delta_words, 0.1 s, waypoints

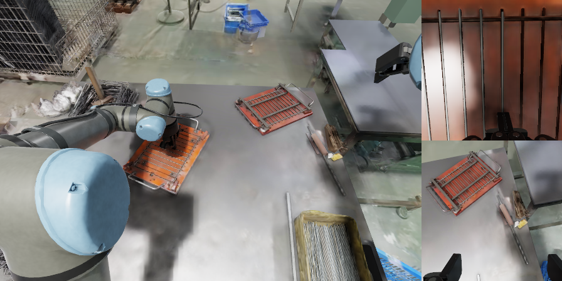R 394 283 362, 11 88 46, 97 0 -24, 88. L -159 738 519, 0 100 0, 41 0 91, 0. Camera 768, 0 80 60, 100 0 0

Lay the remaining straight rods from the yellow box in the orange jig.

R right 0 tipaway 0 L up 6 away 1 tipleft 1 open 1
